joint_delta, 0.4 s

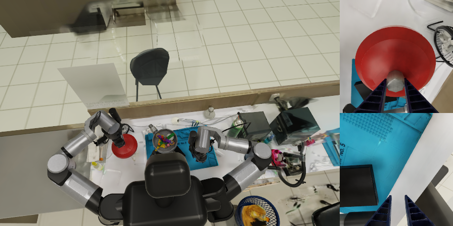R joints -60 -76 45 -135 -90 90 43, 249 -200 171, 0 0 -100, -87 -50 0, 23. L joints -94 78 -73 -101 105 86 -65, 380 229 239, -1 0 -100, 96 30 -1, 30. Camera -83 -35 1323, 50 -3 -86, -11 -99 -2

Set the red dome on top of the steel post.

R500500500500500500500499 L366439540567568614340470
